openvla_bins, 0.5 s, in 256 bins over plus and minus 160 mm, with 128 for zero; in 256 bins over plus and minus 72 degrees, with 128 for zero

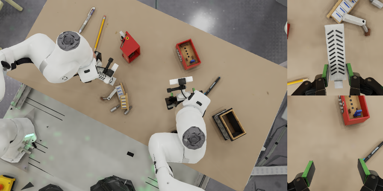R 163 -12 1076, 4 -41 91, 97 -20 -14, 82. L -208 -99 1124, 6 20 98, -42 89 -16, 35. Camera 1181, 0 -13 -99

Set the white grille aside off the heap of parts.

128 128 128 128 128 128 255 92 121 174 128 139 165 0
